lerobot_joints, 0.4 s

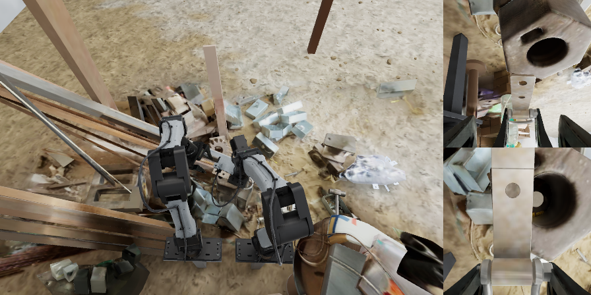R joints 18 82 50 -44 -5 -51, 259 -31 424, 19 15 -97, 92 -36 13, 48. L joints 10 106 79 -77 31 -52, 296 93 466, -11 -55 -83, 92 -37 13, 61. Camera -170 -1 1298, 55 3 -83, 3 -100 -2
{"right_j1.pos": 18.4, "right_j2.pos": 82.1, "right_j3.pos": 49.5, "right_j4.pos": -44.4, "right_j5.pos": -4.5, "right_j6.pos": -50.8, "right_grip.pos": 49, "left_j1.pos": 9.9, "left_j2.pos": 105.6, "left_j3.pos": 79.2, "left_j4.pos": -77.4, "left_j5.pos": 31.5, "left_j6.pos": -52.1, "left_grip.pos": 62}

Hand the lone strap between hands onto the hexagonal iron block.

{"right_j1.pos": 18.4, "right_j2.pos": 82.1, "right_j3.pos": 49.5, "right_j4.pos": -44.4, "right_j5.pos": -4.5, "right_j6.pos": -50.9, "right_grip.pos": 4, "left_j1.pos": 7.7, "left_j2.pos": 108.6, "left_j3.pos": 75.8, "left_j4.pos": -71.4, "left_j5.pos": 33.6, "left_j6.pos": -53.4, "left_grip.pos": 52}
